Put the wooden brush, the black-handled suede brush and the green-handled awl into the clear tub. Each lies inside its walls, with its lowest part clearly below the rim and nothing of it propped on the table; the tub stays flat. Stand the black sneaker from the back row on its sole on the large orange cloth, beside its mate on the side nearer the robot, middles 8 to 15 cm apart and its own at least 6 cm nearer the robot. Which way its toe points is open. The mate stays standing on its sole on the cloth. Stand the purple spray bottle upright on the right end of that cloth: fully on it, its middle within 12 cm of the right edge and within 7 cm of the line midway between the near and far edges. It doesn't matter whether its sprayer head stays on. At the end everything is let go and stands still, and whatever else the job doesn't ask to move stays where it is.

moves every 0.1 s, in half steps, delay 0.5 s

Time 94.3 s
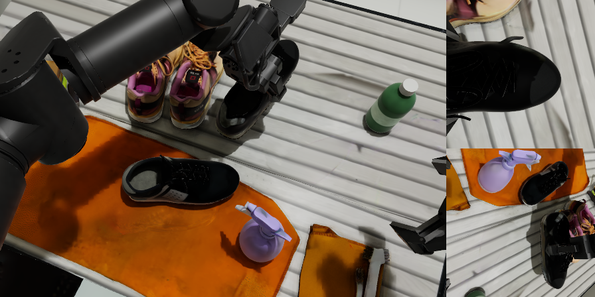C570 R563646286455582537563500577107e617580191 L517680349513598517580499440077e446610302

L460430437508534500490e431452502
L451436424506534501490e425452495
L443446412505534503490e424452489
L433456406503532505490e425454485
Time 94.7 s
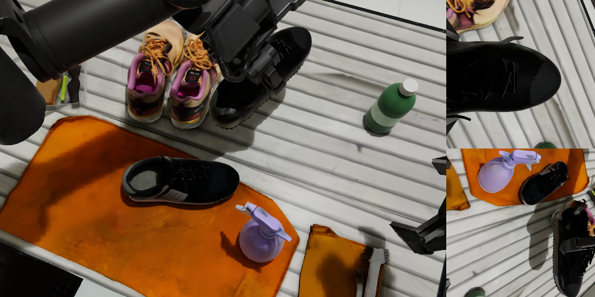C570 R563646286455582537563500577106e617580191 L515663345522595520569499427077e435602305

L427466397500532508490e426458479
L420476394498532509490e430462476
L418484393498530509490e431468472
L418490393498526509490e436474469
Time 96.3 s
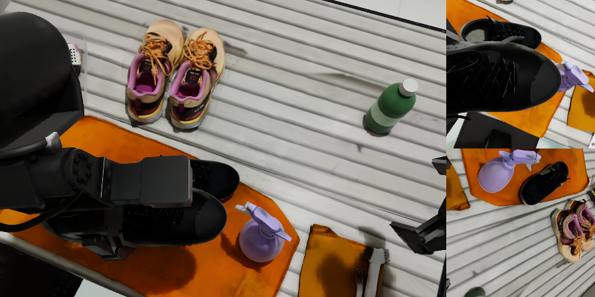C570 R563646286455582537563500577106e617580191 L467641277518598501501500400077e389578291

L498512500e500506500
L500538502e500522502
L500568502e501540504
L499588496e498552500
L498588488e498552498
L496576482e497546497
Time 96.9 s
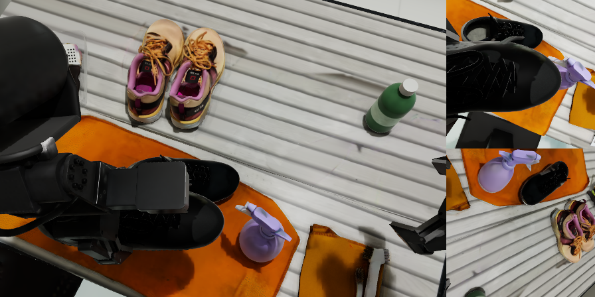C570 R563646286455582537563500577106e617580191 L467642277517599501501500400077e389580290

L494552483e497532497
L496522489e500514498
L499506494
hold
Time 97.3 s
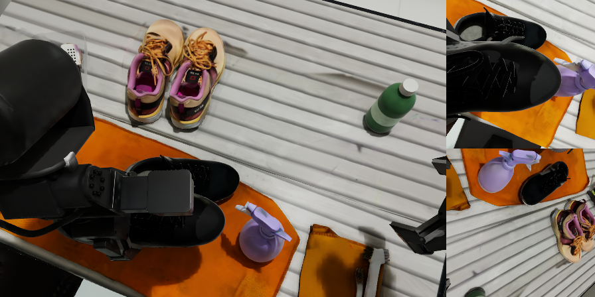C570 R563646286455582537563500577106e617580191 L467655279518598502501502400077e389586290

hold
hold
L500530498
L500560498
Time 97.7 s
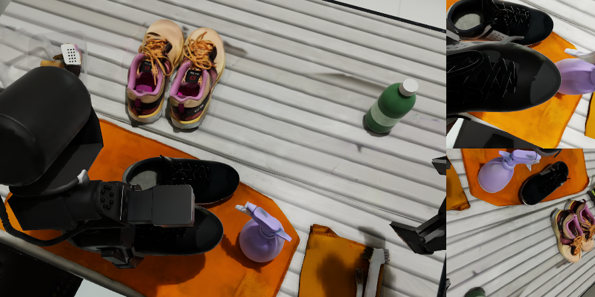C570 R563646286455582537563500577106e617580191 L467664277517599500501500400077e388592290

L496572491
L496572491
L498572492
L498574490
L496546493
L494546491e506510501
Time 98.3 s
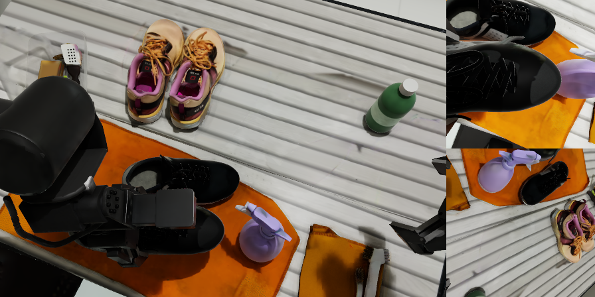C570 R563646286455582537563500577106e617580191 L467671277518598501501501400077e388595289

L500562498e509516502
L495552495
L497536495
L500532498
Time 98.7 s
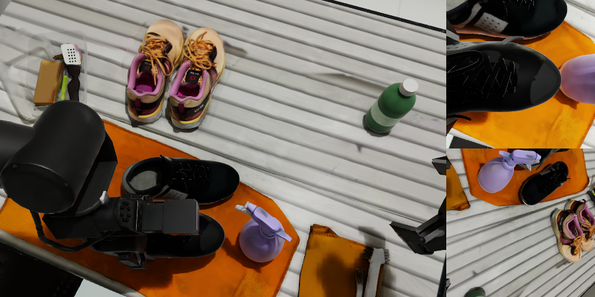C570 R563646286455582537563500577106e617580191 L467686276517599500501500400077e389602288

L497522497498500500514
L497508495498500500514
L500502500500498500512
hold
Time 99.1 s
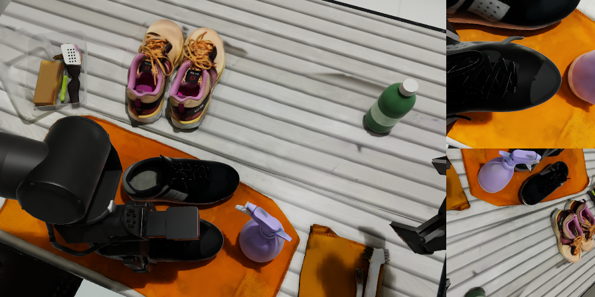C570 R563646286455582537563500577106e617580191 L467695277517598500501500400077e390605288

hold
hold
hold
L498452500
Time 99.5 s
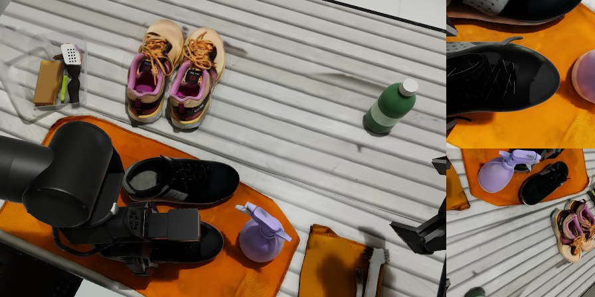C570 R563646286455582537563500577106e617580191 L467698276518598500501500400087e390606288

L498404498
L506378511503502497518
L507378513506502499518
L507428515506500499513
L507478513
hold
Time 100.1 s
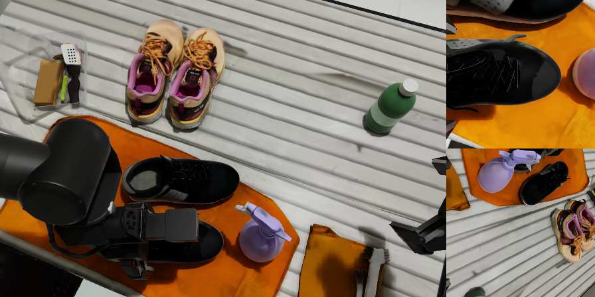C570 R563646286455582537563500577106e617580191 L466692275516599498502498400089e390604288

hold
hold
hold
hold
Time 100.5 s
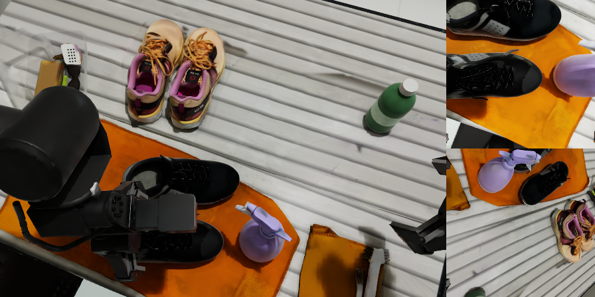C570 R563646286455582537563500577106e617580191 L467674276517599500502499400107e389596289

hold
hold
hold
hold
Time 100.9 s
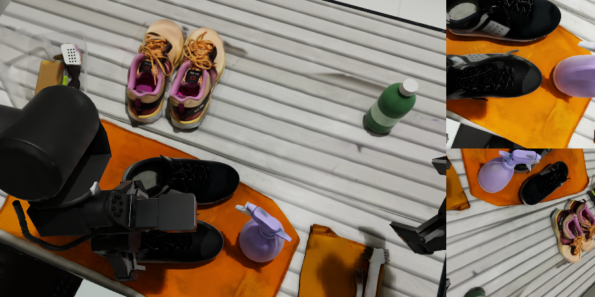C570 R563646286455582537563500577106e617580191 L467674276517599500502500400107e389596289

hold
hold
hold
hold
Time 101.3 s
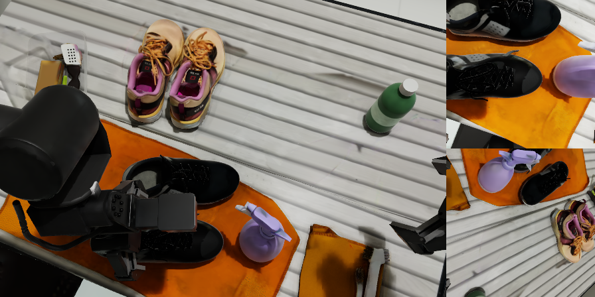C570 R563646286455582537563500577106e617580191 L467674276517599500502500400107e389596289

done
